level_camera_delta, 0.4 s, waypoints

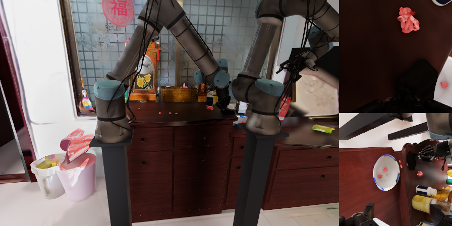R 725 121 1140, -74 67 6, -67 -74 6, 88. L 350 312 1040, 24 95 19, 74 -31 60, 9. Camera 445, 0 30 95, 100 -1 0

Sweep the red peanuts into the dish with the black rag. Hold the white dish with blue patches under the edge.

R500500501501499499500 L526501519501507499491
